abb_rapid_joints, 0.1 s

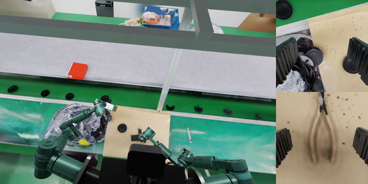R joints -73 112 56 -70 -23 78 43, 347 23 61, 39 8 -92, 21 -98 1, 74. L joints 43 69 -45 -96 -31 97 -46, 503 282 211, 39 -10 -91, -25 -97 0, 63. Camera -87 26 1349, 56 4 -83, 11 -99 3
T_ROB_R: MoveAbsJ [-73.1,112.3,56.0,-69.7,-23.4,78.3,42.5], vmax, fine, tool0;
T_ROB_R: g_MoveTo 74.1;
T_ROB_L: MoveAbsJ [42.9,69.4,-44.7,-96.3,-31.1,97.3,-45.7], vmax, fine, tool0;
T_ROB_L: g_MoveTo 62.9;

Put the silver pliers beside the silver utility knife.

T_ROB_R: MoveAbsJ [-73.3,111.8,55.9,-69.5,-22.8,77.3,41.9], vmax, fine, tool0;
T_ROB_R: g_MoveTo 62.7;
T_ROB_L: g_MoveTo 63.4;
